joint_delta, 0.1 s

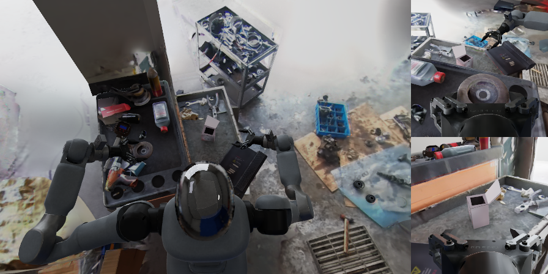R joints -54 56 20 74 13 -9 -67, 526 -193 -75, 39 81 -43, 88 -47 -9, 102. L joints 123 -19 -87 -112 -45 28 69, 357 287 147, 29 -72 -63, -90 -42 8, 98. Camera -127 -1 1198, 46 -1 -89, -3 -100 -1

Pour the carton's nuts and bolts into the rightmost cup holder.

R582512420457463515484500 L500500500500500500500486
